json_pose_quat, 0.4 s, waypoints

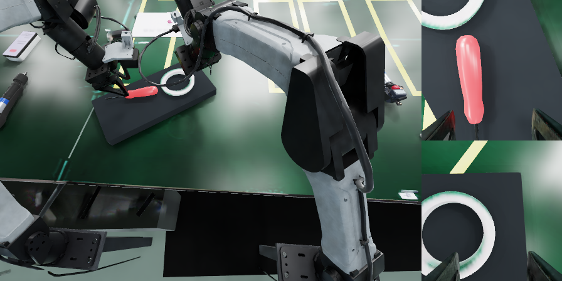R 494 23 107, 49 33 -81, 56 -83 0, 53. L 410 206 108, 5 -32 -95, -98 -18 1, 59. Camera 45 -69 521, 44 6 -90, 6 -100 -3
{"right": {"position": [0.494, 0.023, 0.107], "rotation": [0.089, -0.910, -0.277, -0.296], "gripper": 0.053}, "left": {"position": [0.410, 0.206, 0.108], "rotation": [0.106, 0.759, -0.631, 0.123], "gripper": 0.059}}

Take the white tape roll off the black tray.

{"right": {"position": [0.514, 0.040, 0.070], "rotation": [0.096, -0.908, -0.281, -0.296], "gripper": 0.051}, "left": {"position": [0.436, 0.187, 0.074], "rotation": [0.117, 0.778, -0.605, 0.125], "gripper": 0.058}}
